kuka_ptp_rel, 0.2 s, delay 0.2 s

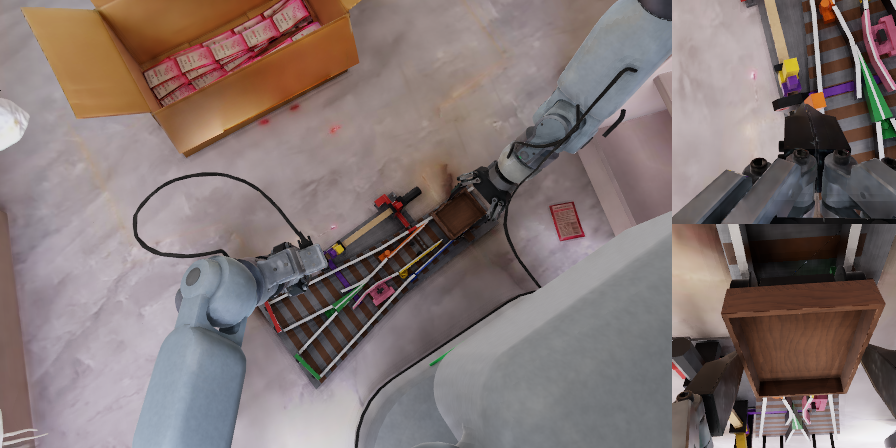R joints 20 58 -141 94 -129 -19 -8, 242 -182 76, -3 51 -86, -100 -6 0, 72. L joints 53 -32 14 -105 6 11 53, 308 143 173, 3 -50 -86, -98 17 -13, 0. Camera 151 199 1089, 21 -14 -97, -55 -84 0

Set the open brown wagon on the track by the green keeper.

R: PTP_REL {A1 0.22, A2 -0.69, A3 -0.64, A4 -0.52, A5 -0.53, A6 -0.86, A7 0.33}
R: GRIP(31.4)
